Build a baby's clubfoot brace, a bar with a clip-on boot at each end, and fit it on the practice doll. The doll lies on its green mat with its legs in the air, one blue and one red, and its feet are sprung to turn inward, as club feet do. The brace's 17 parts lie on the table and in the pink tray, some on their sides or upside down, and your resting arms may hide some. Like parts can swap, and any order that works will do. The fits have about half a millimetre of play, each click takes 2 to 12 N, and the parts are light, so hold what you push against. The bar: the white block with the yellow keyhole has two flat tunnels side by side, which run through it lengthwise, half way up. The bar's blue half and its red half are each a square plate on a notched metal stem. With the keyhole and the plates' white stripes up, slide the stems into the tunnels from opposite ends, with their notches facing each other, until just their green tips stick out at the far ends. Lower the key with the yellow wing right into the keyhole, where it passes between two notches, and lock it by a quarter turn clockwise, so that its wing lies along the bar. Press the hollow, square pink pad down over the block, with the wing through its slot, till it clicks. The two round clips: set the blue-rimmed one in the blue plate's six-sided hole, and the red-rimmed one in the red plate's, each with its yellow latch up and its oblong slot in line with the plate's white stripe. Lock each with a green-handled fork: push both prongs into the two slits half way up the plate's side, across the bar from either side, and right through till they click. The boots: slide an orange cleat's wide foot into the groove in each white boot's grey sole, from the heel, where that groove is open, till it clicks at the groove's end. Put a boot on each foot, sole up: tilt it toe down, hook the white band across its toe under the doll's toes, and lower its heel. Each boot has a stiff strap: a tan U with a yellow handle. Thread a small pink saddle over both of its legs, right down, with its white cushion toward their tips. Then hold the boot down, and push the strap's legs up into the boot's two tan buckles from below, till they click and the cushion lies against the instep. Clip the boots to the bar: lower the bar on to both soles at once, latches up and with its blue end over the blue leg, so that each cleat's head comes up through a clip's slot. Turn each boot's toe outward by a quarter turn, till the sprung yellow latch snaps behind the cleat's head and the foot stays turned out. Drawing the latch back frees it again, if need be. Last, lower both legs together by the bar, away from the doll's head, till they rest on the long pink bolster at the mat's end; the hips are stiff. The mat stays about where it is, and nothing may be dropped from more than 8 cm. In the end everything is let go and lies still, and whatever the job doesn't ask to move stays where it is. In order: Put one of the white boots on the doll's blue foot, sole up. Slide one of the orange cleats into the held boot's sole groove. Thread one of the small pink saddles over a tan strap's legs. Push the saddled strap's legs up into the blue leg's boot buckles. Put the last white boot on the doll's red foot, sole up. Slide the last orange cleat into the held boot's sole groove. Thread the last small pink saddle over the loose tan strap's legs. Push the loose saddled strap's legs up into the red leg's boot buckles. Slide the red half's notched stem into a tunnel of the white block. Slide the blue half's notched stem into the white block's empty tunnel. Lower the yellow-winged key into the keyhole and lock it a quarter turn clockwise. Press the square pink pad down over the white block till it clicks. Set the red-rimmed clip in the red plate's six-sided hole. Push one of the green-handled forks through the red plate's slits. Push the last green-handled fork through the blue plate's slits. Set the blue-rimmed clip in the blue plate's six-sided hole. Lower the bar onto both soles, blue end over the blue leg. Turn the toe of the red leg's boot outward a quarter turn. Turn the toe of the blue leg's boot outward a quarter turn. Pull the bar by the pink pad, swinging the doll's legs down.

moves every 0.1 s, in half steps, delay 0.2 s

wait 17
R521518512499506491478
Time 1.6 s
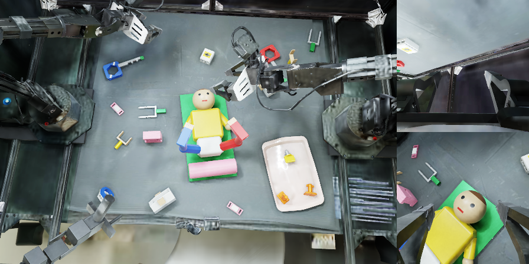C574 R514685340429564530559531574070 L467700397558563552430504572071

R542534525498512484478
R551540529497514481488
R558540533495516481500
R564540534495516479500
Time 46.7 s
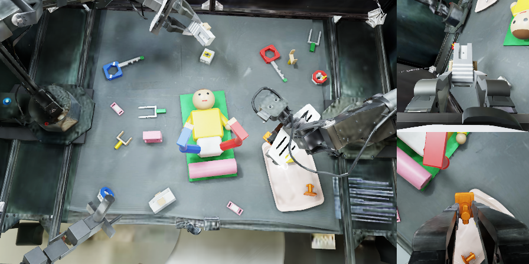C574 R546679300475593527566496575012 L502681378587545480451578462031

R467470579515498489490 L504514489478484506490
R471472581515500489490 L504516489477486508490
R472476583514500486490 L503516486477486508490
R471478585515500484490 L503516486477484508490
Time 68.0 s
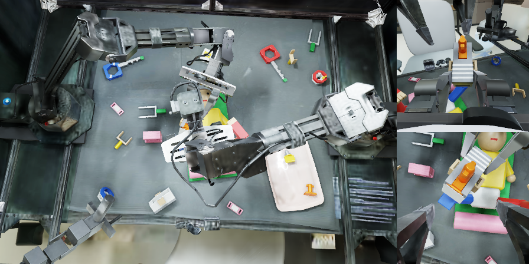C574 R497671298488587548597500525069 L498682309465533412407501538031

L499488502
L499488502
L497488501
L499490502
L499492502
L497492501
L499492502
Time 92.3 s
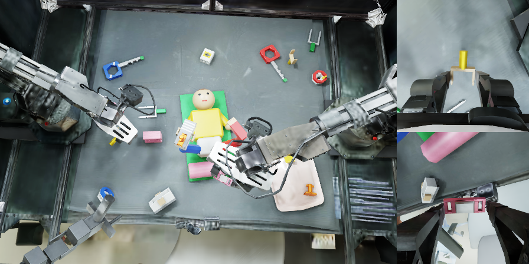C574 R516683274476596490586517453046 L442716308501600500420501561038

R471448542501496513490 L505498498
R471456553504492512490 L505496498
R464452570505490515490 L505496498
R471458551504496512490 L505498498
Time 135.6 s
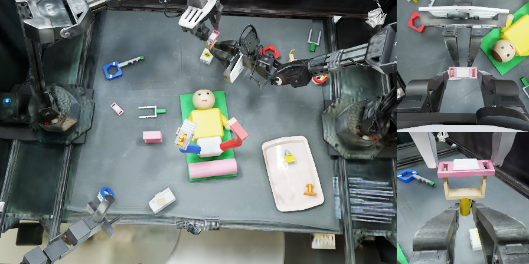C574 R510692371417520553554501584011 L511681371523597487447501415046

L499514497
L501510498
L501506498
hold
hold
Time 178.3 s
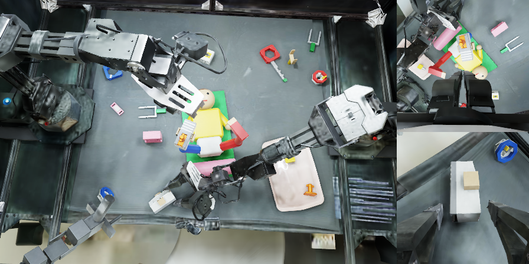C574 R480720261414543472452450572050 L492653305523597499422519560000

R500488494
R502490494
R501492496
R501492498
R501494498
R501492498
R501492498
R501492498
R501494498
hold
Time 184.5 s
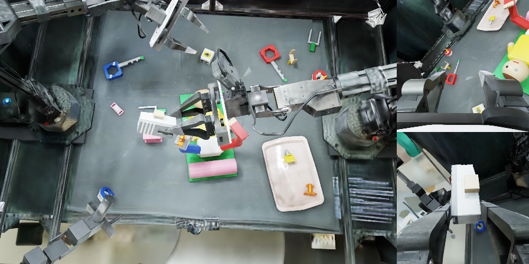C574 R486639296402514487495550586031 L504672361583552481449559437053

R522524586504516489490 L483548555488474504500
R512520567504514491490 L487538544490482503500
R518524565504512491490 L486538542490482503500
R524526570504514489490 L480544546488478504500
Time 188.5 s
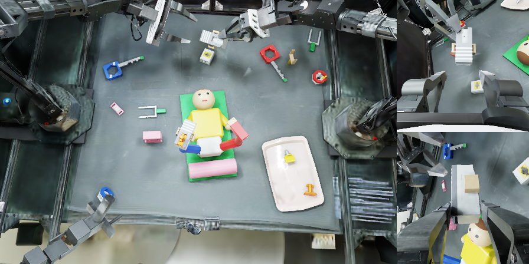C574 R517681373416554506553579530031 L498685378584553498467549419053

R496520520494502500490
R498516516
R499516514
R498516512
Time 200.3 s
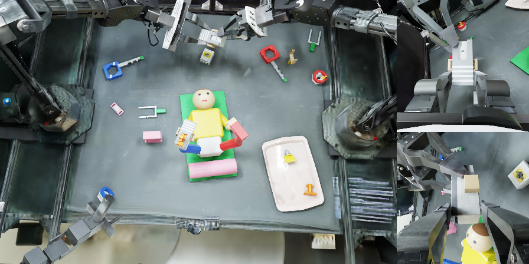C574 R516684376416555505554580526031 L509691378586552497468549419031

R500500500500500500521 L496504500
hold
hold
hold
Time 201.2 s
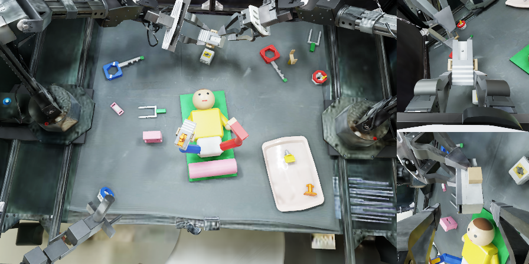C574 R520681375416555503554580526055 L509692378585552498468549419031

R530512445486498492500
R522524433484496492500
R519532419480496490500
R514522441488496493500
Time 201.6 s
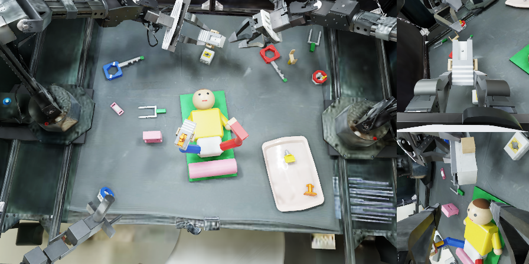C574 R526681367418558498556580520055 L509692378585552498468549419031

R519522441488498491500
R523526436485498490500
R526532422481496488500
R520526443487496490500
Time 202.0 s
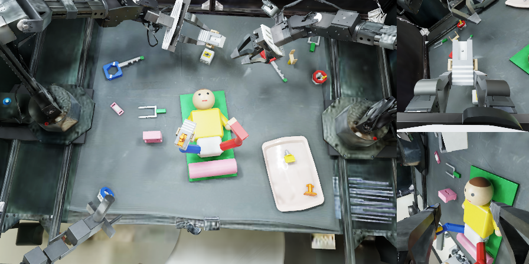C574 R528685356421561491559579513055 L509692378585552498468548419031

R524526445488498491500
R527528437485498488500
R530532424482498486500
R524524445487498489500
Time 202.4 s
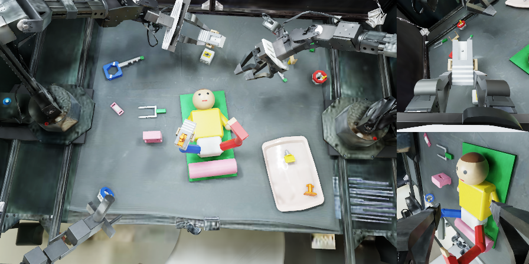C574 R531689345425564484563577508055 L509692378585552498468548419031

R526524446489498489500
R531528437486498486500
R534532423482496485500
R527524446487496489500
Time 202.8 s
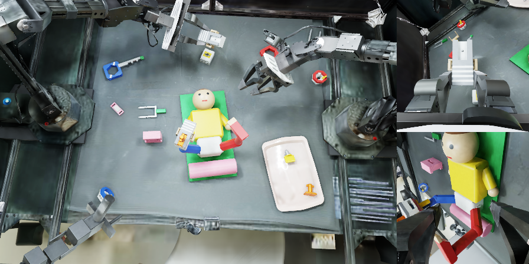C574 R534693335429567478568573502055 L509692378585552498468548419031

R529524447488496487500
R536528441487498484500
R543532422484496481500
R532524446489498485500
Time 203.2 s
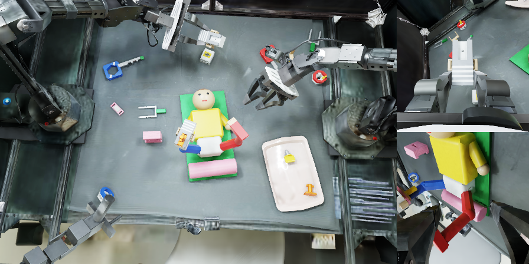C574 R538696325434569471573568497055 L509692378585552498468548419031

R535524449489498485500
R541528443488498482500
R551534430485496477500
R537526448491496484500
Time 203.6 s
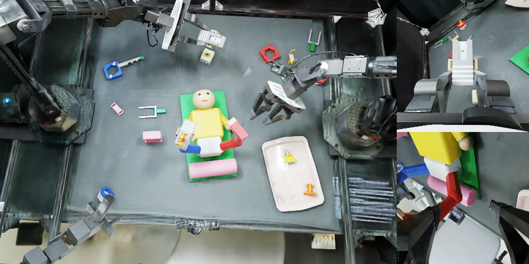C574 R543699314440572464578562492055 L509692378585552498468548419031

R542526454491498484500
R549528451491500479500
R560534440489498474500
R545528455494496483500
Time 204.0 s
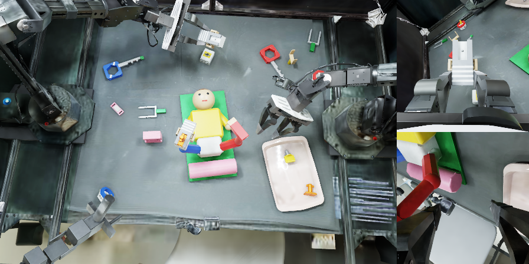C574 R549702305448574458584553489055 L509692378585552498468548419031

R549528461494498483500
R559530459492500477500
R572536449491498473500
R553528463495498481500
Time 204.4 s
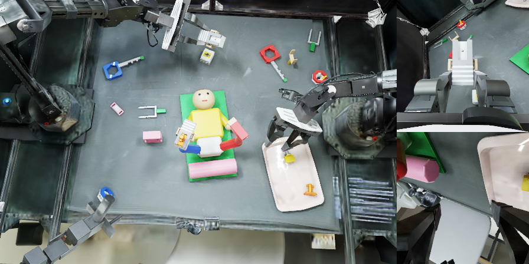C574 R556705296456577454589544487055 L509692378585552498468548419031

R556528466497498480500
R565530465497500475500
R579536458496498471500
R581534457497498469500
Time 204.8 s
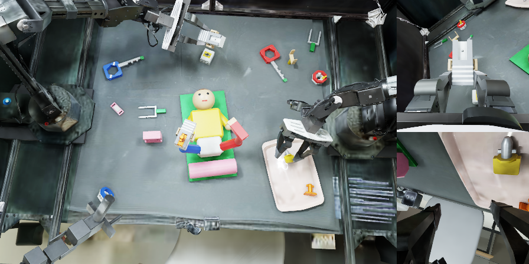C574 R565709289465579450593533486055 L509692378585552498468548419031

R578530460499498470500
R569526467499498474500
R554522478501498481500
R544518481503500482500
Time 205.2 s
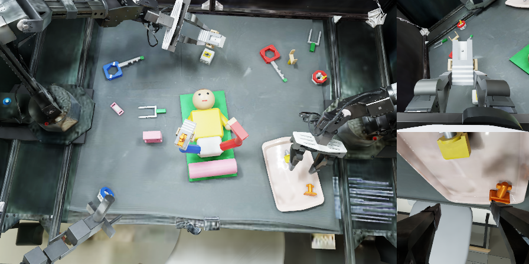C574 R577712280478582447597517486055 L509692378585552498468548419031

R535514482503502482500
R531512482502500484500
R525510486502500488500
R520508488502500490500
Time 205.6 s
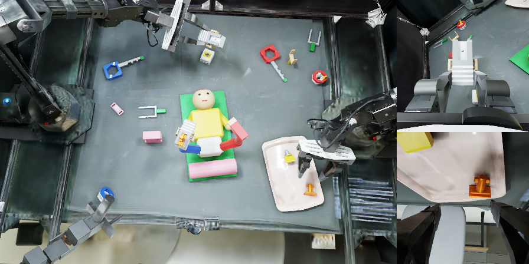C574 R583713276485583447599508485055 L509692378585552498468548419031

R517506489502500490500
R513506490502502490500
R513506490504500491500
R514506491504500491500
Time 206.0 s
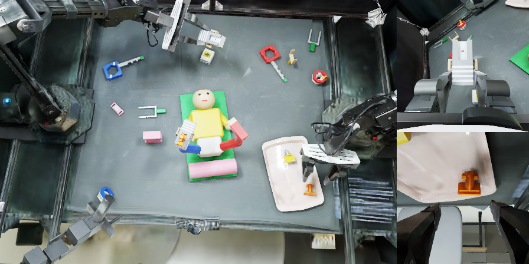C574 R586714273489584447599503485055 L509692378585552498468548419031

R508506495502500494500
R504506500
R501506503
R503508503
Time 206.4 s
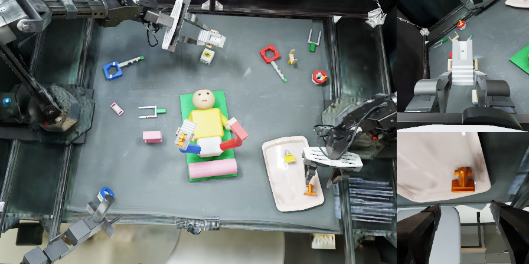C574 R587713271492584447599500486055 L509692378585552498468548419031

R499506502
R501506503
R499506502
R499504502
R501506503
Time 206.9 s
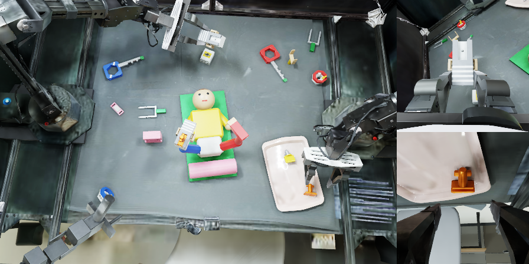C574 R588714271492584447599500486055 L509692378585552498468548419031

R502506501
R501506503
R501504503
R501506503
R501506503
R498520493503502497491
R495532485503502497491
R496534483503502499495
R497532486
R500528489
R503526493
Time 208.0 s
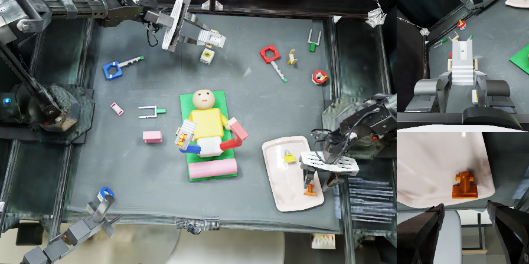C574 R586717269492585448599500485047 L509692378585552498468548419031

R505520498
R505520498
R503520497
R506524496
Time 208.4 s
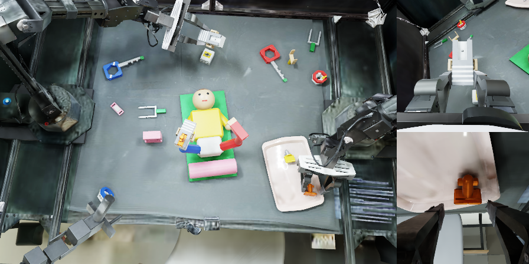C574 R585720267491585447599500484047 L509692378585552498468548419031

R505520498
R506516500
R506510502
R506508502
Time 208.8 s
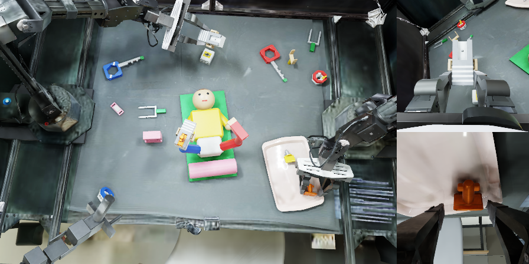C574 R585723266491585447599500484047 L509692378585552498468548419031

R507506503
R507508505
R507508505
R505506504
R507508505
R507508505
R507508505
R509508505
R507508505
R507506505
R507508505
R509508505
R509508505
R507506505
R505506504
R507506505
R509508505504500495500
R512512509504500495500
R510510508
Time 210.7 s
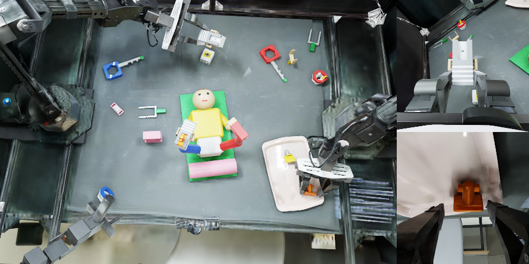C574 R585723265491585448599500484047 L509692378585552498468548419031

R509510505
R509508505
R509508505
R509508505
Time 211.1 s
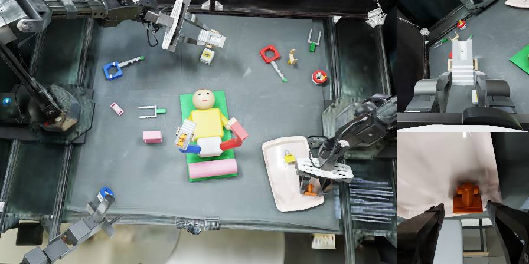C574 R585723266492585448599500484047 L509692378585552498468548419031

R509508505
R507508505
R509508505
R509508505
R509508505
R509508505
R509508505
R509508505
R509508505
R509508505
R507508505
R507508505
R509508505501500496460
R509508505501500496460
R507508505501500496467
R506508507503500497468
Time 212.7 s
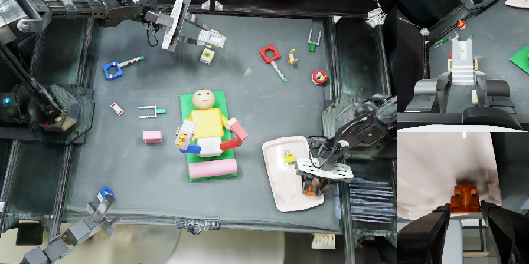C574 R585723266492585448599500484033 L509692378585552498468548419031

R508508507501500496468
R509508505
R508508507
R508508507
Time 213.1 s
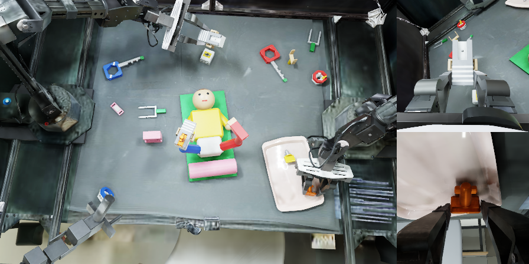C574 R586723266492585448599500485032 L509692378585552498468548419031

R508508507
R505510508
R507494505
R507478505
R505466504
R502462505
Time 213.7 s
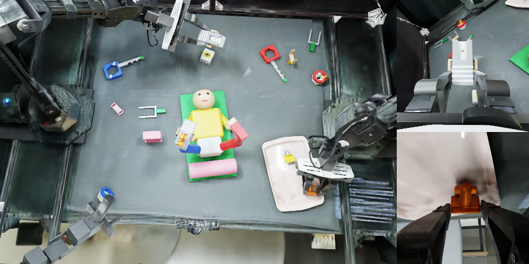C574 R586722266493585448599498484032 L509692378585552498468548419031

R502476505
R500490504
R499498504
R499502504
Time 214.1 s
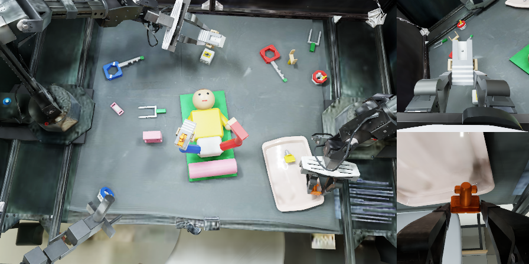C574 R587717266494585448599498485032 L509692378585552498468548419031

R499502504
R499502504
R499502504
R499502504
R497502503
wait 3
R482496512501500513490 L478496519500494500490
R468492522502500527490 L455490538500486500490
R470492523501500526490 L455492538500486500490
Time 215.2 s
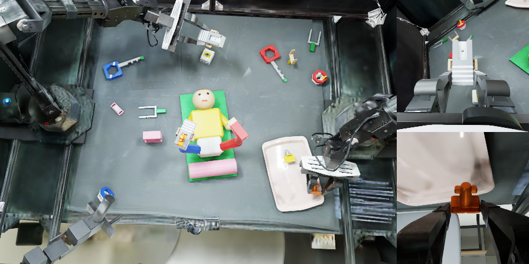C574 R586717266493585448599500485032 L508692378585552498468548418031

R474494528502500527490 L447494542500484500490
R472494534505502530490 L442496539499484502490
R478496530506502524490 L452494530499486502490
R476496534507502526490 L448494533500486500490
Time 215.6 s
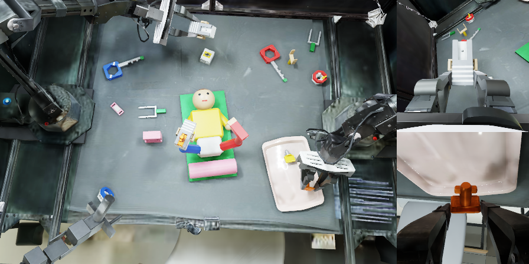C574 R580713269478583448598517486032 L500690385585552506476549416031

R469494541510500534490 L440496532500484500490
R459492550515502538490 L456500524499488502490
R454490553518504537490 L478502513502494501490
R451494558523504535490 L496506499
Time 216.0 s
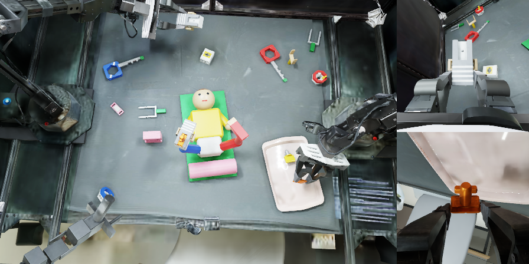C574 R573711275461579452592537487032 L491688391584552514484549414031

R448494561526504534490 L500506496
R449496564529506531490 L501504498
R446496567530508527490 L501506496
R447500570535506525490 L501506496
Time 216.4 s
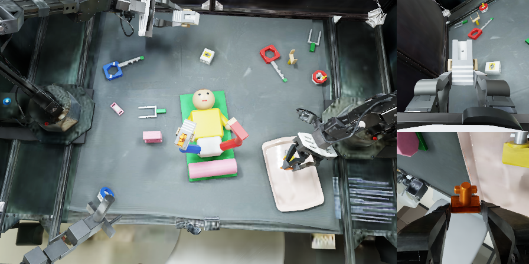C574 R563707284443573463581559492032 L489688392584552516486549414031

R448500572539506522490 L499506497
R465498546526504515490 L501506496
R464494548527504513490 L501506496
R460494558535504516490 L500506496
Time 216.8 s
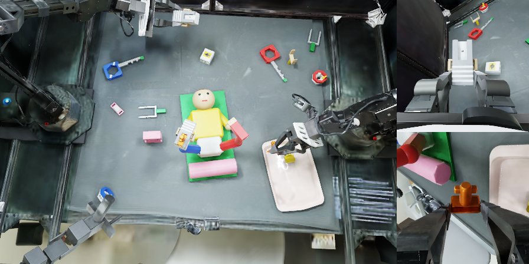C574 R555706295431570479571570500032 L489688392584552516486549414031

R467494547526506510490 L501506496
R469494552527506508490 L501506496
R465492562532508510490 L501506496
R463490578539510511490 L501506496
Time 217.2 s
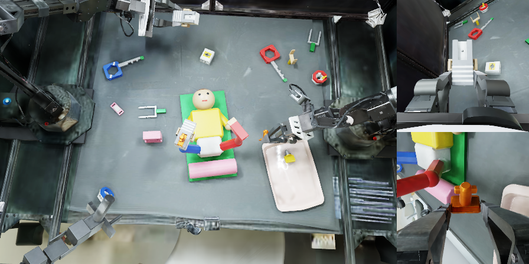C574 R549705303426567492566574512032 L489688392584552516486549414031

R466490581541510510490 L501506498
R472490583543510506490 L501506496
R475488585545510505490 L501506496
R478490584545510500490 L501506496
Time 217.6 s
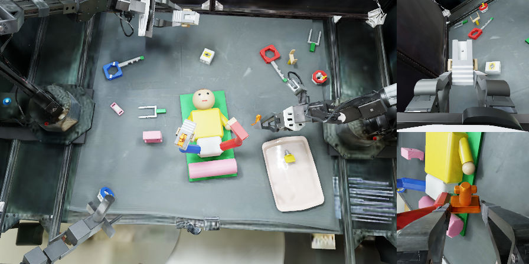C574 R544704316422562510563574525032 L489688392584552516486549414031

R481490583544510498490 L501506498
R483494583543510495490 L501504496
R485498582542512493490 L501504496
R486504580541512488490 L501504496
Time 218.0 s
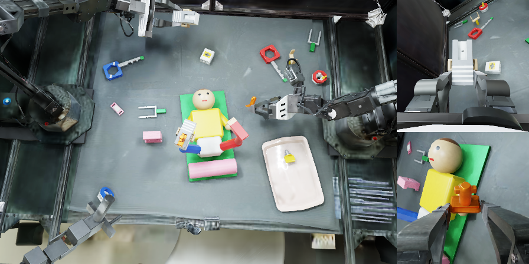C574 R540702330424557530565565541032 L489688392584552516486549414031

R485508578542510486490 L501504496
R485512576539510483490 L501504498
R484516575538510479490 L501504496
R486524574537510476490 L501504498
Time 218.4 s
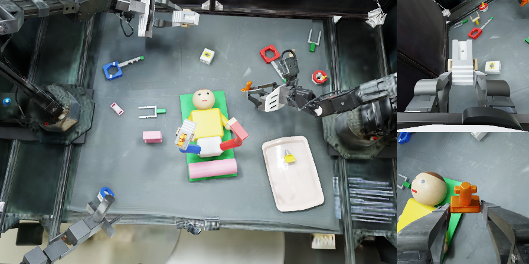C574 R537704343431553549572548550032 L489688392584552516486549414031

R487530572535510475490 L501502496
R492536570534510474490 L501504498
R493538568532508472490 L501504498
R496538559529508475490
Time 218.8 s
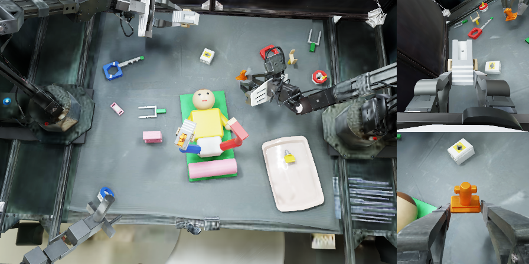C574 R535709355442551564580524554032 L489688392584552516486549414031

R502536550522506481490 L501502496
R502530539518504486490 L501504498
R502526527513504490490 L501504498
R501522513508502497490
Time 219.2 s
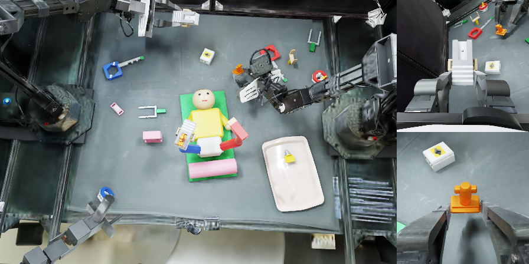C574 R534717364452548573585504553032 L489688392584552516486549414031

R500518506 L501504498
R498508506 L501504498
R500508504 L501504498
R500508504
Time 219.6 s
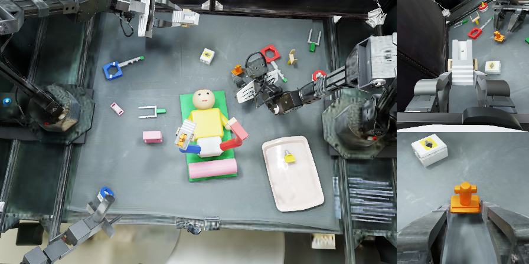C574 R534722367454547576585498552032 L489688392584552516486549414031

R501508503
R503510503
R501506503
R501504503
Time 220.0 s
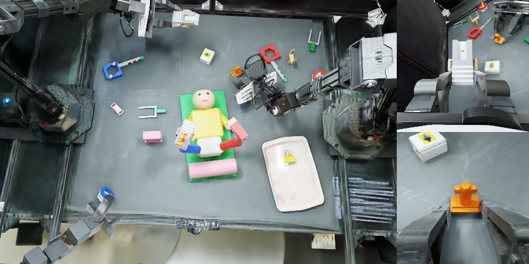C574 R534725367454547576585499552032 L489689392584552516486549414031

R504502501
R504502500
R506502500
R506502500
